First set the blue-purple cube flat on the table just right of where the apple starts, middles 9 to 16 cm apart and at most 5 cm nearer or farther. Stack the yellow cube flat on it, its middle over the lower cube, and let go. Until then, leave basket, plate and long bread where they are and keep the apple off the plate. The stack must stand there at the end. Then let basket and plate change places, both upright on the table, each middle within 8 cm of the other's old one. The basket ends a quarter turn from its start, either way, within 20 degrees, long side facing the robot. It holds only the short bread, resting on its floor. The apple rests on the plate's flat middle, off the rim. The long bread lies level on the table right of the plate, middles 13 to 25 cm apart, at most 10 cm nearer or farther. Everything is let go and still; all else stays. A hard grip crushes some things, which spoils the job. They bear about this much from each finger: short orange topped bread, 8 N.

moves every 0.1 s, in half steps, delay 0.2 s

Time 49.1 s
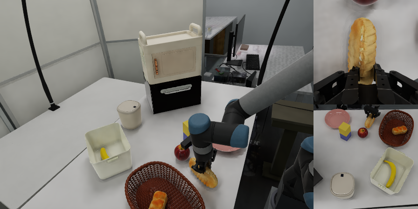C532 R536672395514598511578482560021

R499488498500500500540
R498476497500500500531
R493466497500500500520
R493464497501500502508
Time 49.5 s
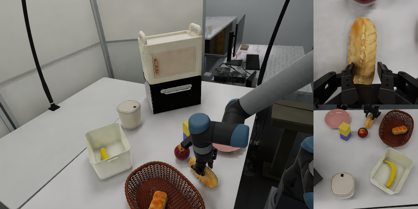C532 R536671395515598511578482560054

R492464498
R493462497
R492462498
R494474499
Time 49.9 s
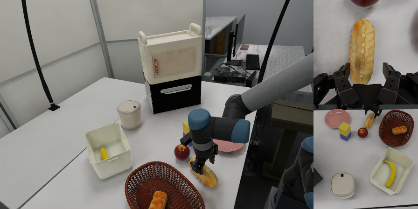C532 R536665394514598511578482560062

R496488500
R496496500
R496496500
R496496500
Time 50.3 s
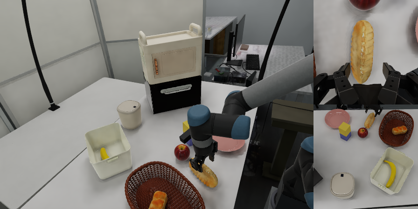C532 R535662394514598511578482560062

R497496499
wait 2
R486492492493500507500
R459472476476504525500
R432448463463506542500
R435444468466504540500
R464466485483502522500
R492488498494500506500
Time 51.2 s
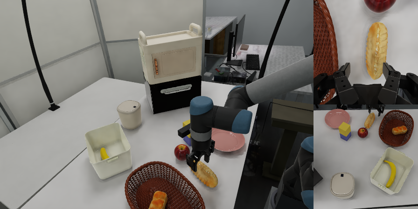C532 R526655389494600493580509559062

R499498503
hold
hold
R492508498498500504500
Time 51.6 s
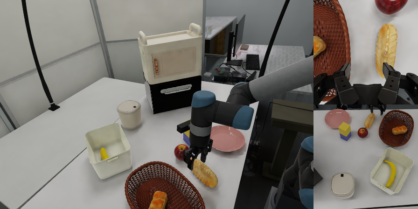C532 R524653388492599491580512559062

R476524492491500515500
R457540484482500528500
R449546480477500535500
R454538479476500534500
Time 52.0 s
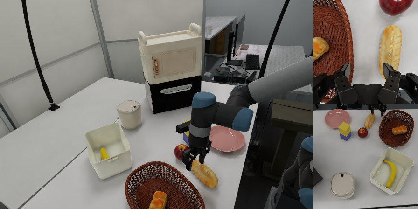C532 R520657387483598486579522558062

R470524483484500524500
R487512491491500513500
R499506498
R503506501
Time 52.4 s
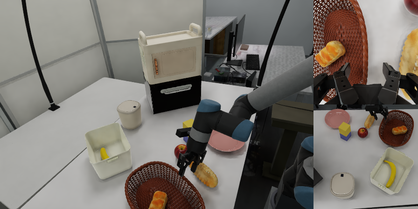C532 R514661384467591476573541555062

R504504500
R503504498
R503504498
R502504499
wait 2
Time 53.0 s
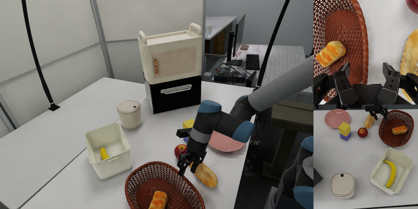C532 R514662384467591476573541554062

hold
R496508498500500500476
R493516497500500500476
R492520495499500498477
R492520495501500497492
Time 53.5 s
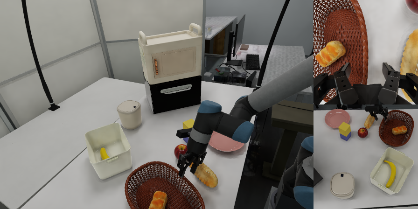C532 R513663384467591476573541554046

R492516495
R492514495
R493512497
R493512497
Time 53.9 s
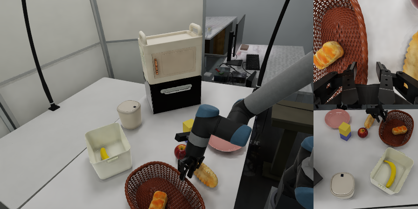C532 R512666383468592476574540554038

R494510499
R496508498
R496508498
R496508498
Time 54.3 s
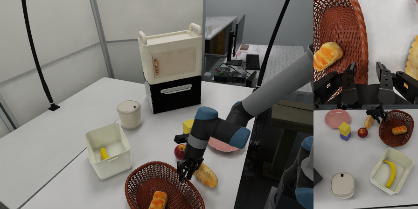C532 R511668383468591476574540554038

R496508498
R496506498
R496506498
R496506498
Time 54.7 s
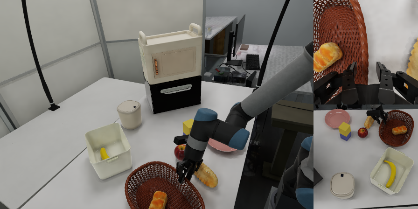C532 R511670383468591476574540554038

R496504498
R496504498
R497504499
R497504499
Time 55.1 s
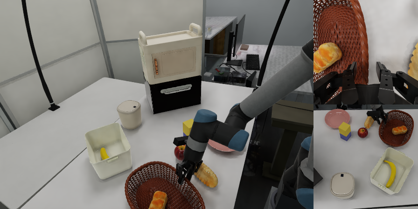C532 R511671382468591476574540554038

R497504499
R496504498
R496506498
R496506498
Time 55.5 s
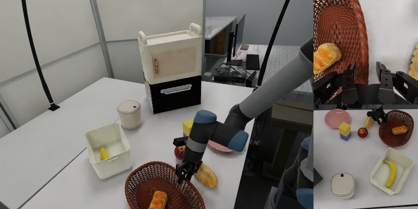C532 R510671382468591476574540554038

R496504500
hold
hold
hold
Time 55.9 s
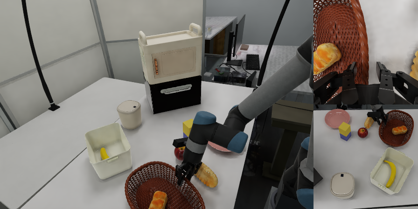C532 R510672382468592476574540554038

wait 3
R500498500501500502462
R500498500501500502462
R500498500500500500463
R500500500500500500478
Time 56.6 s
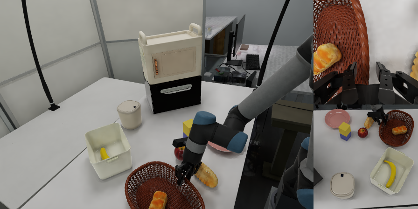C532 R510672382467591476573540555022

R500500500500500500490
R500500500498500501490
R502500499498500501490
R500488500
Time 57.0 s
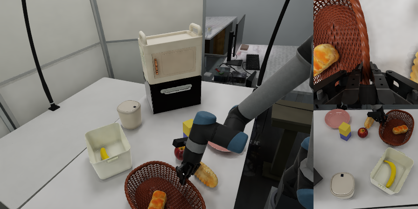C532 R510672382468591476573540554010

R500476500
R500466500
R500464500
R498470501
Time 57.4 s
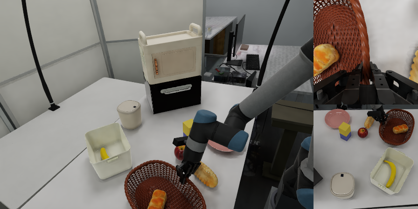C532 R510669382467591476573541554010

R498480501
R498492501
R498496501
hold
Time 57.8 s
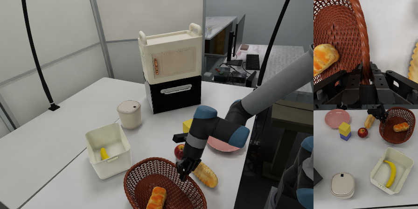C532 R510665382467591476573541554010

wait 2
R502490511500502500490
R517470534500508500490
R537440566500514500490
R562416591500520500490
R581404598500522500490
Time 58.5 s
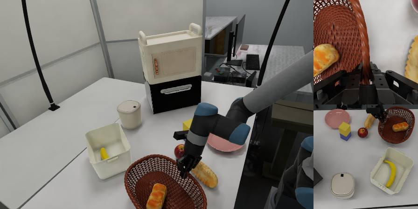C532 R513661387466591477576541551010

R595404591500524500490
R601412574500524500490
R595426553500524500490
R578446534500520500490
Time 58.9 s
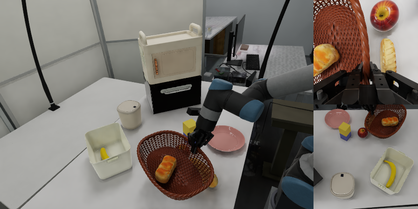C532 R529643404464591482582541540010

R551470517500512500490
R523490507
R507500500
R501504497
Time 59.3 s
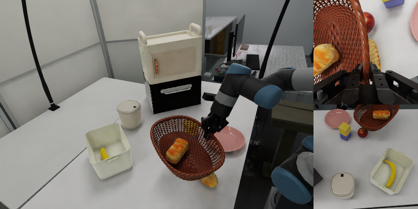C532 R539635408462591486586540532010

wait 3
R503502512500504500490
R512498549500514500490
R527494603500530500490
R548490652500544500490
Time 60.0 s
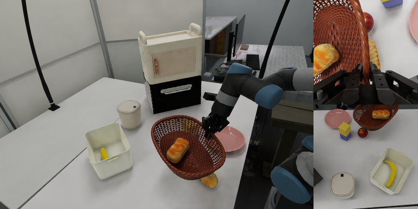C532 R540636411462591487586541530010

R574488685500554500490
R605486704500560500490
R632486705500564500490
R654488691500564500490
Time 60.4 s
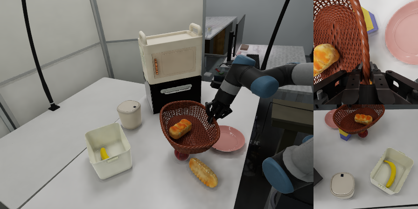C532 R552634441459591499591541502010

R662490667502560499490
R656490635502552499490
R630492598502540499490
R587494559500526500490
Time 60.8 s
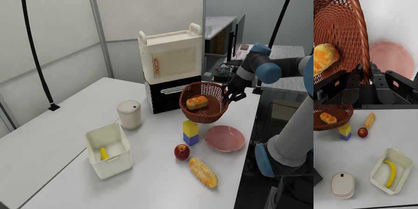C532 R580633472462591514586540468010

R540496527500512500490
R511496510
R502496503
R502496503
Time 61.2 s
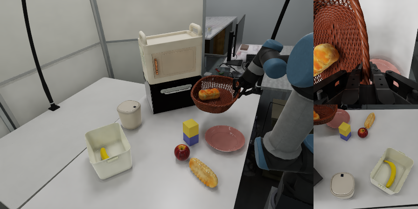C532 R591632479464592518581540458010

R502496503
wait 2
R508508509
R530536533500508500490
R560572561500516500490
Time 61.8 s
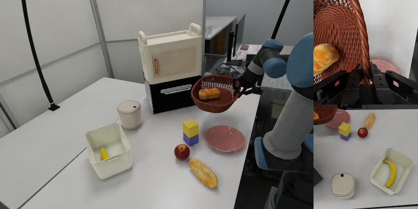C532 R591632480464591518581540458010

R587606578500524500490
R603626577500526500490
R609636564500528500490
R602628545500526500490
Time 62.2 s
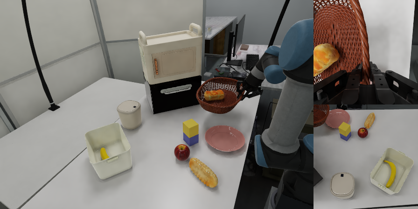C532 R605648493467591523576541449010

R583608526498522501490
R552570512498514501490
R523534502498506501490
R503510498
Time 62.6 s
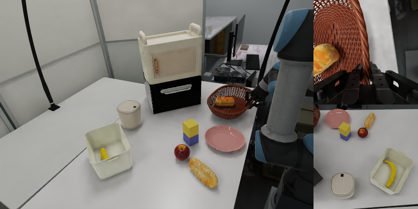C532 R621668500470591527567541438010

R498504497
R498504497
R498504497
R498502497
hold
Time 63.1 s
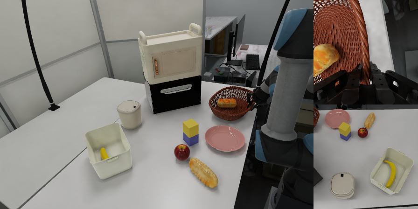C532 R622669500470591527567541438010

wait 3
R500502500
R500506500
R500508500
R500508500
R500506500
R500506500
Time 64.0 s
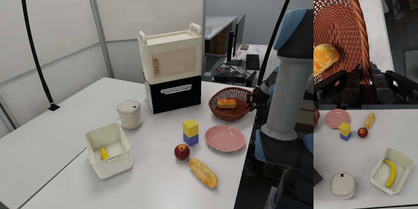C532 R621670499470591527567541438010

R500506500
R500506500
R500506500
R500508500
